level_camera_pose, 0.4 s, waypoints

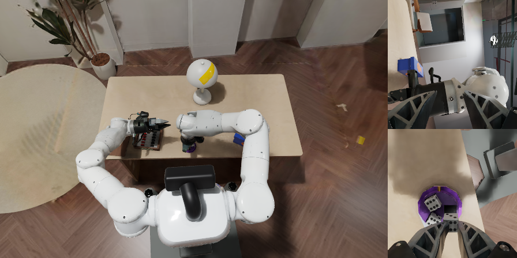R -34 1193 535, -4 100 1, -26 0 -96, 17. L -138 1028 576, 99 -11 5, -10 -98 -14, 33. Camera 1251, 0 88 47, 100 0 0
R491798384496600501474500404017 L466757394599489505490402486033

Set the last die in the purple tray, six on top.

R492800384501600499474499403002 L466757394599489505489402486034
